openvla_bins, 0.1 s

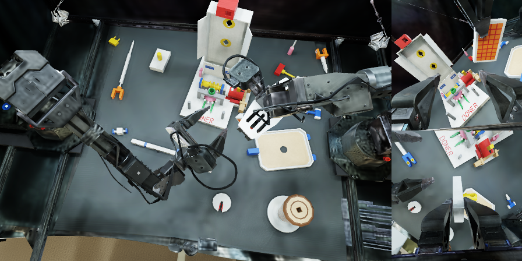R 138 -28 654, -17 12 98, 71 -67 21, 18. L 50 -25 685, 67 -69 27, 62 72 31, 66. Camera 802, 1 -38 -93

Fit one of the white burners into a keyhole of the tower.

126 125 129 128 130 127 0 131 127 129 129 130 129 254
